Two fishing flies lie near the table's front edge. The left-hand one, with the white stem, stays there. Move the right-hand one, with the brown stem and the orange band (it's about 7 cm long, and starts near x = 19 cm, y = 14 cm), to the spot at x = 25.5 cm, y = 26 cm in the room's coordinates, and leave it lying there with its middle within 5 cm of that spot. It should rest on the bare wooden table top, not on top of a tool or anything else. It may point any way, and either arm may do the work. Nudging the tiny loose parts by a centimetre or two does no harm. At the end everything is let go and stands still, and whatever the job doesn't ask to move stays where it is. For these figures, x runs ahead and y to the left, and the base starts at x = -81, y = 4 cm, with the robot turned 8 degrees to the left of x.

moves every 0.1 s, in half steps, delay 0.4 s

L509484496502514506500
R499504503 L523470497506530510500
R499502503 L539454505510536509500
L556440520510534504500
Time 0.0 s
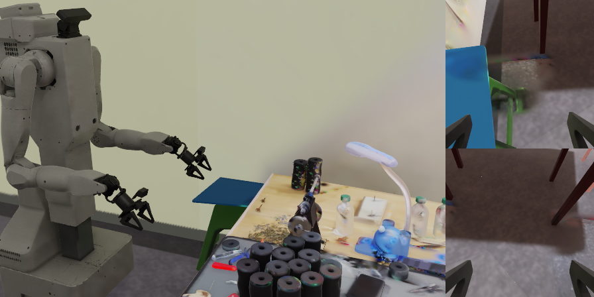C521 R429727641571560464465487407089e291699705 L483731772576561477461514409090e342699825 E500540

L552448515511534506500
R499504503 L544454506510536509500
L547458509510534509500
L552454511509534507500
L558452515509532507500
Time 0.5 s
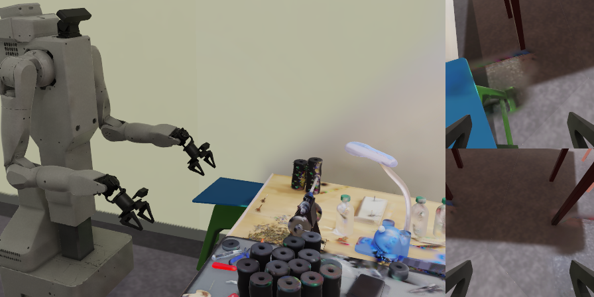C521 R429727641571560464465487407089e291699705 L487724769562567460437512423090e356695838 E500540

L557452511509532507500
L558454510509532507500
L562454509509532505500
L564454508509532507500
L563454506508534508500e601426488
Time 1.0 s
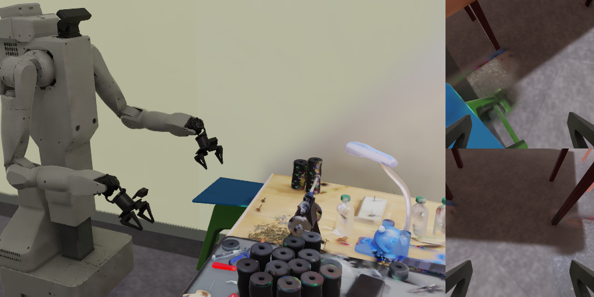C521 R429727641571560464465487407089e291699705 L493717765539575446414508449090e380683851 E500540

L556460505507528506500e584438482
L550466510506522504500e564450482
L544470512505514502500
L534476510503508501500
L525486507503508501500
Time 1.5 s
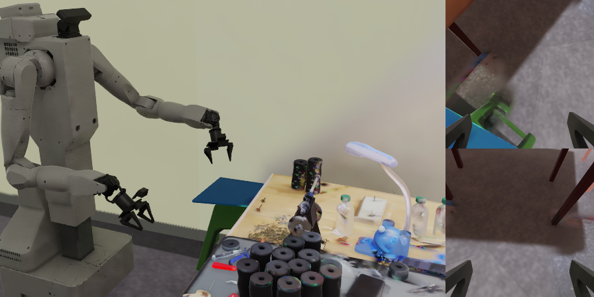C521 R430727641571560464465487407089e291699705 L501711763516580442403502476090e400670852 E500540

L520492507503508503500
L518490508503504503500
L516486506
L509490507
L505496507
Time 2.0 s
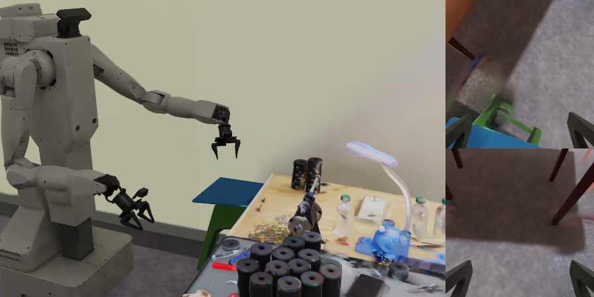C521 R430727641571560464465487407089e291699705 L507707763506582443401500489090e410662848 E500540

L505498507
L505498507
L504498505
L503498503
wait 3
B505500495
B510500489
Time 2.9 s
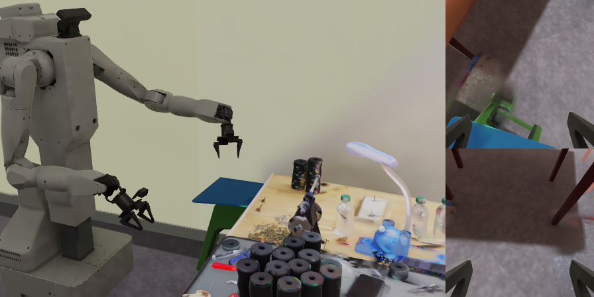C521 R430727641571560464465487407089e291699705 L509706764505582443400499491090e412661847 E500540

B515500485
B519500483
B520500482
B521500482
B521500482
B521499482
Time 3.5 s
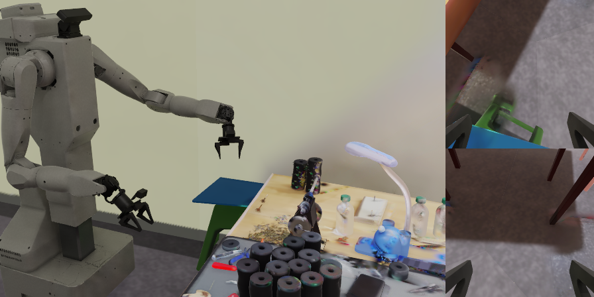C521 R429727638571560463463487408089e292699705 L511705760504582443400499492090e415661844 E500540

B521499482
B520499482
B520499482
B520499482
B521499482
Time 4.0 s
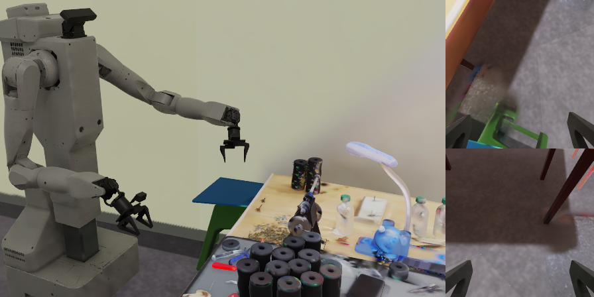C521 R429727630569560460459487410089e295699704 L516705748501582443400499497090e425661837 E500540

B521498482
B521498482
B521498482
B521499482
B521499482
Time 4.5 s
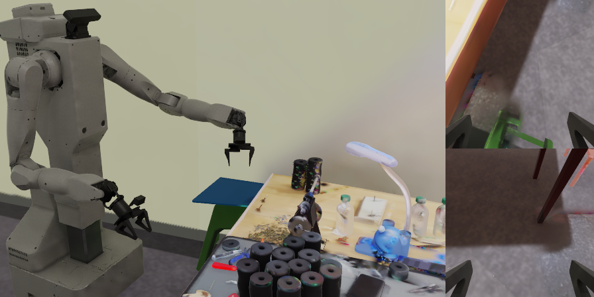C521 R428727623567560457455487412089e298699703 L521705736499582443400499502090e434661830 E500540

B521499482
B521499482
B521498482
B521498482
B521498482
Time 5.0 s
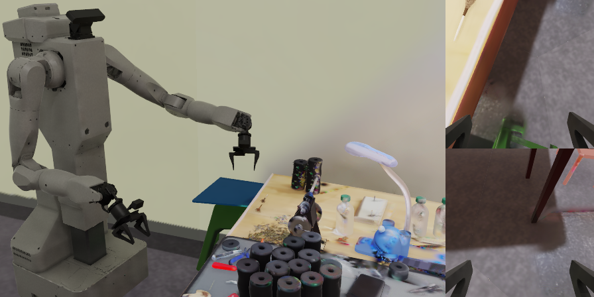C521 R427727615565560454451487414089e301699701 L525705724496582443400499506090e442661821 E500540

B521499482
B521499482
B521499482
B521499482
B521499482
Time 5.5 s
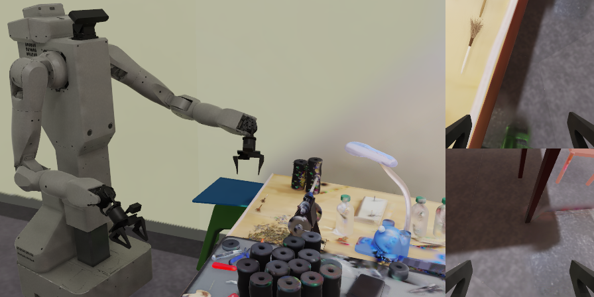C521 R426727607563560451447487416089e303699699 L529705712493582444401499511090e451661813 E500540

B520499482
B520499482
B520499482
B521498482
B521498482
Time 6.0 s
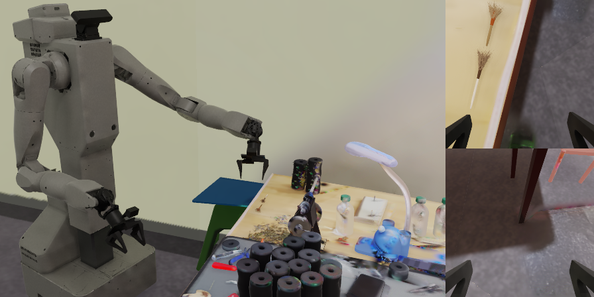C521 R424727600560560448443487419089e306699697 L532705699491582444401499516090e459661804 E500540

B521498482
B521499482
B521499482
B516499488
B511499493
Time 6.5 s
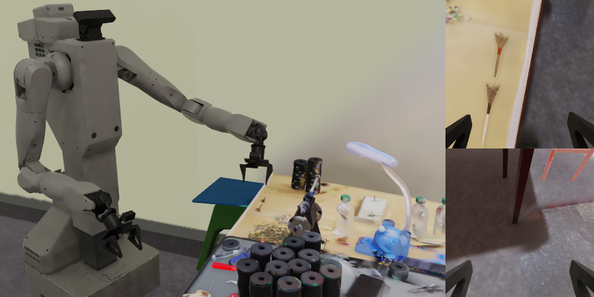C521 R422727592558560445439487422089e309699695 L534705687488582445402499520090e466661794 E500540

B507499497
hold
hold
hold
hold
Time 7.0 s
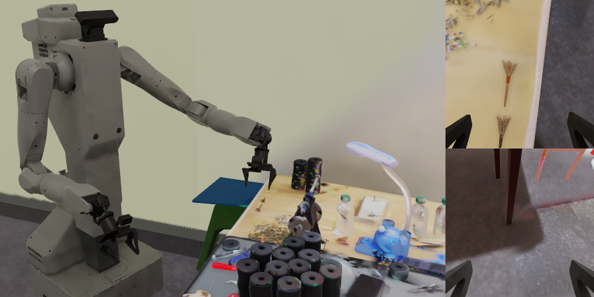C521 R420727586556560443436487424089e311699693 L536705676486582445403499524090e472661787 E500540

L505514485500506500460
L511526471500510500460
L512526462500510500460
L504520469497510500476
L502518482497508500492
L502518490
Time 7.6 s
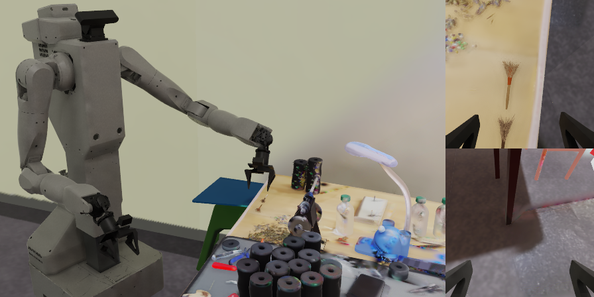C521 R420727586556560443436487424089e311699693 L537708675485583446403499526064e472660784 E500540

L504518496501502501500
L502516496500504500500
L499512493
L499512493500504500500
L499514493
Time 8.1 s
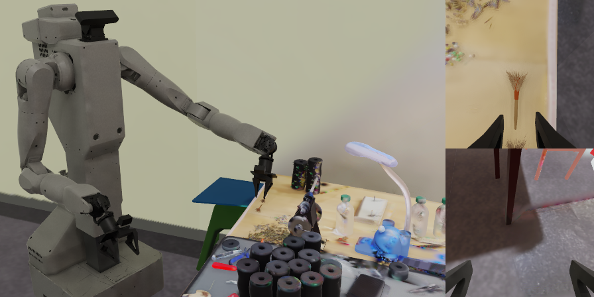C521 R420727586556560443436487424089e311699693 L539713670481582446405500532030e473660776 E500540

L500508494
L500502494
L501500499
hold
hold
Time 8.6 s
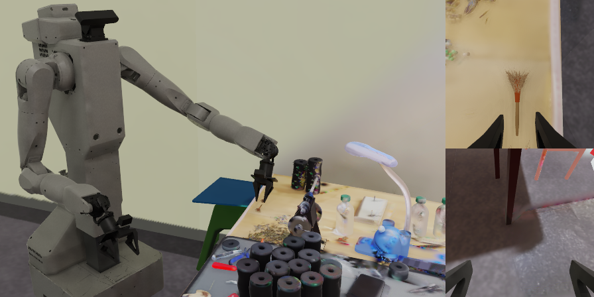C521 R420727586556560443436487424089e311699693 L539717669480582447406499534030e472660773 E500540

hold
L498508489
L494518478
L490520477
L490516480
L496510490
L503506497
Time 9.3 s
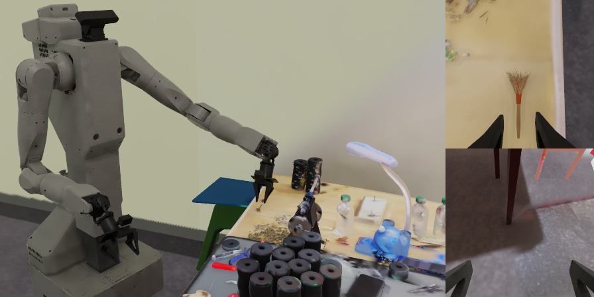C521 R420727586556560443436487424089e311699693 L539718668480582447406499535030e472660772 E500540

L501504499
L503506500
L501504499500502500471
L500502500500502500471
L497500500501500501485
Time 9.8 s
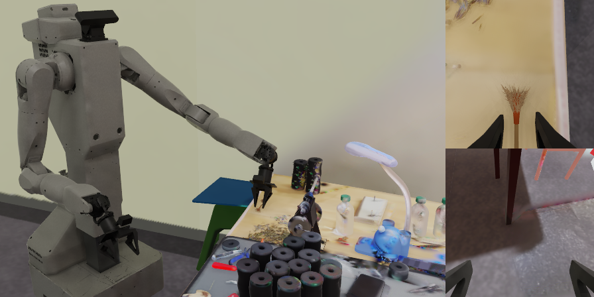C521 R420727586556560443436487424089e311699693 L537721665479582447406499535030e471660768 E500540

L497502500
hold
hold
L497488500
L500472500
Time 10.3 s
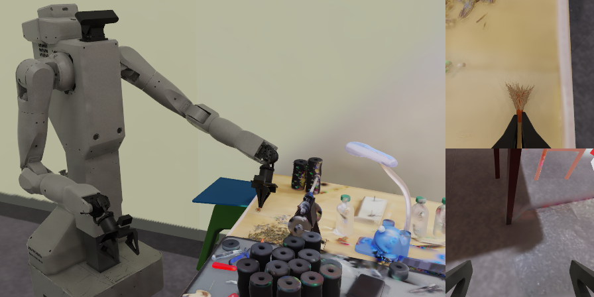C521 R420727586556560443436487424089e311699693 L538721665480582447406500535004e472660767 E500540

L510452502
L522438507
L524454508
L517474504
L506494503
L501504504
L500504503
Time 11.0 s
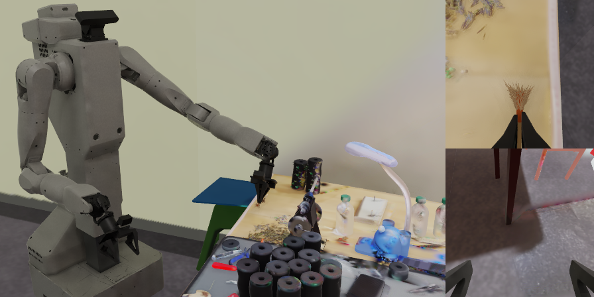C521 R420727586556560443436487424089e311699693 L538715665478582448407498536004e473659768 E500540

hold
hold
hold
L528494507499494499497
L555488510499486499497
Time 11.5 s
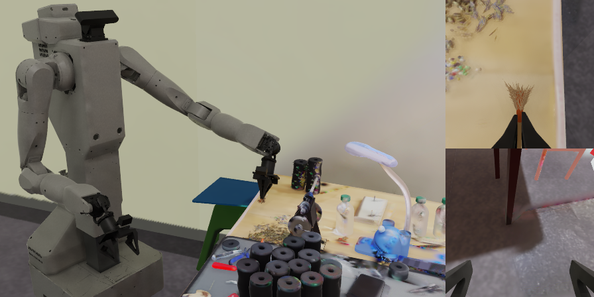C521 R420727586556560443436487424089e311699693 L540712665479582447406499535004e474657769 E500540

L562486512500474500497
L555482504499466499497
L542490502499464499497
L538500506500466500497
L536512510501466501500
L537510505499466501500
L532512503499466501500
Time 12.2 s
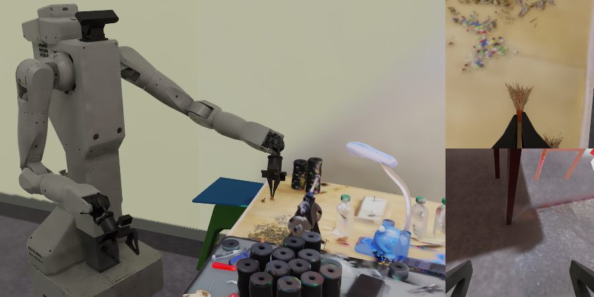C521 R420727586556560443436487424089e311699693 L552710668491583444401500516003e475656768 E500540

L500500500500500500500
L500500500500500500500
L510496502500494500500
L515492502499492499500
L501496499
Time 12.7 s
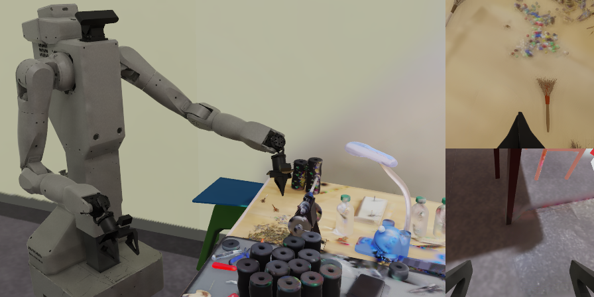C521 R420727586556560443436487424089e311699693 L561711669507582444401500488000e473658767 E500540

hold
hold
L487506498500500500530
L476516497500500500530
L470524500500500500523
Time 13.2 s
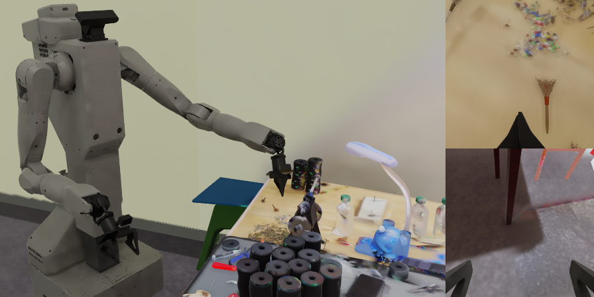C521 R420727586556560443436487424089e311699693 L561711669508583444401500487000e472659767 E500540

L474524501
L481516503
L486510502
L490506501
L491508502
L490510504
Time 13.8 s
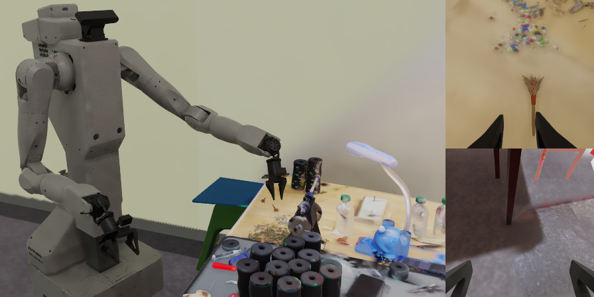C521 R420727586556560443436487424089e311699693 L556715669507583444401500487030e470662769 E500540

L490510504
L496506504
hold
L504498502
L503498500
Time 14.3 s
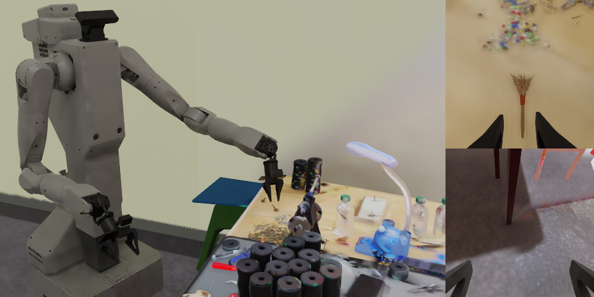C521 R420727586556560443436487424089e311699693 L553717669507582444401500487030e469664771 E500540

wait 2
L503508489
L504520478
L504518478499502501500
L494514476
L494512484
L496508490
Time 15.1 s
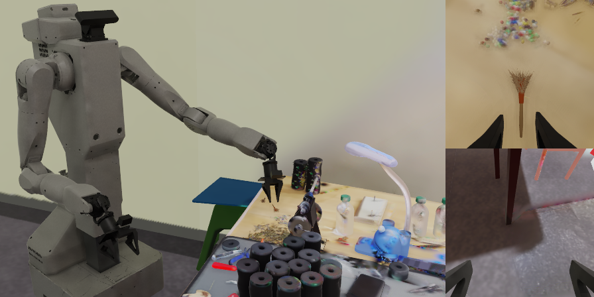C521 R420727586556560443436487424089e311699693 L554718669508583444401500486030e468665771 E500540

L497508494
L495508494
L495504494500502500471
L495502491500502500471
L495502494500502500485
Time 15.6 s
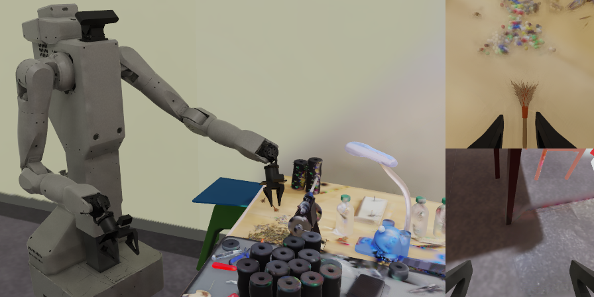C521 R420727586556560443436487424089e311699693 L554721666507582443401499486030e468664766 E500540

L495502494
L496502496
L496502496
L496486496
L497474497
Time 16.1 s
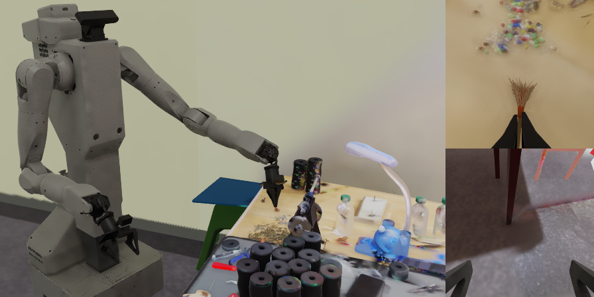C521 R420727586556560443436487424089e311699693 L554721666507582443401499486004e468664766 E500540

L508454503
L518436508
L521452511
L517476507
L504498504
L498506504
L498506504
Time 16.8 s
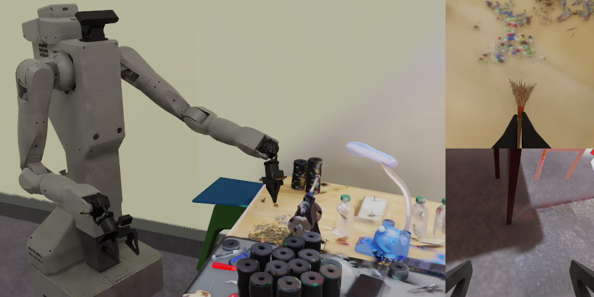C521 R420727586556560443436487424089e311699693 L554714665506582443401499488004e469662767 E500540

L500504503
hold
hold
hold
hold
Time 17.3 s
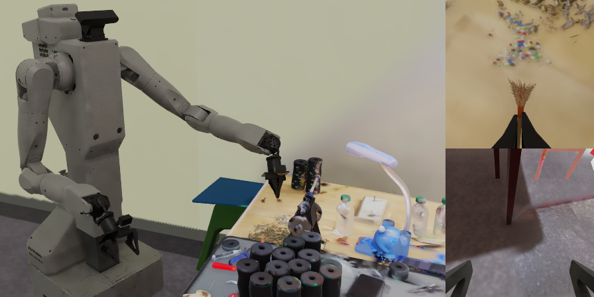C521 R420727586556560443436487424089e311699693 L556711666507582443401500487004e471661768 E500540

L525492510500492500497
L550486520500484500497
L558500520500476500497
L552510513499476499497
L531522504500480500497
L510520496499488501497
L503520494499490501497
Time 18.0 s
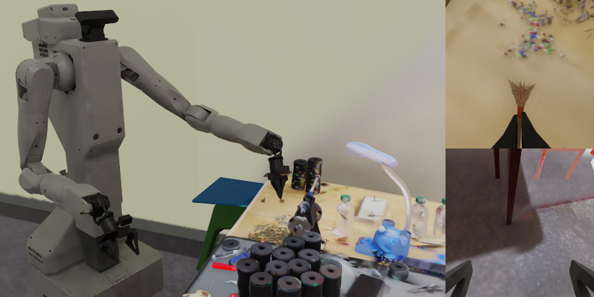C521 R420727586556560443436487424089e311699693 L561712669510583445402499481004e471661767 E500540

L506520497499490501497
L504518499500492500497
L501518499500494500497
L501516499499494501497
L500510497
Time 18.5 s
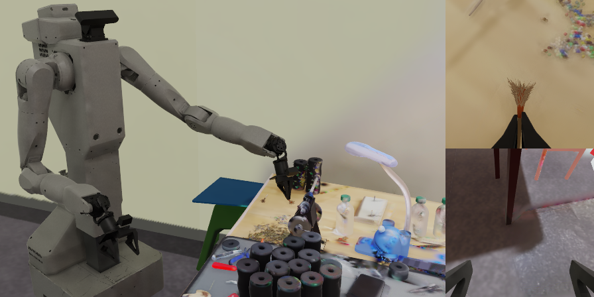C521 R420727586556560443436487424089e311699693 L568716671519582447406500467004e470660763 E500540

L500510497
L500512497
L501510499
L502504496
L502498496
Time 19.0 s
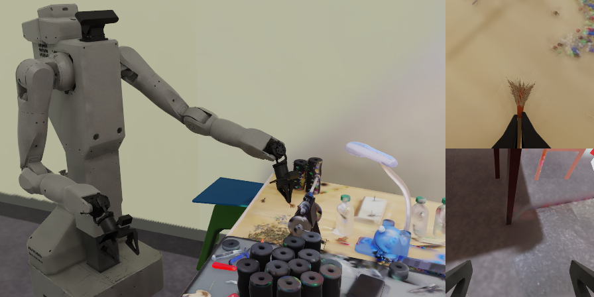C521 R420727586556560443436487424089e311699693 L569719671521583448407500462004e469661761 E500540

hold
hold
L502498496
hold
hold
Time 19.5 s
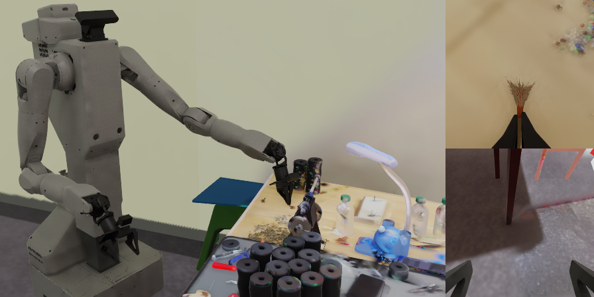C521 R420727586556560443436487424089e311699693 L569721671521583448407499462004e469661760 E500540

hold
hold
hold
L500500500500500500522
L500500500500500500522
L500500500500500500516
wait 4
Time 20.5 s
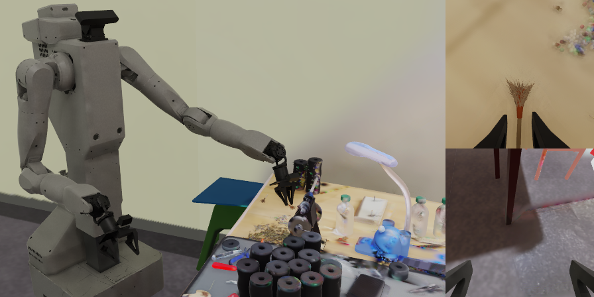C521 R420727586556560443436487424089e311699693 L569721671521582447407499462024e469661760 E500540

L498482504500500500517
L497464508500500500517
L489430526500500500523
L489404550501500499515
L498436545500500497508
L507480529
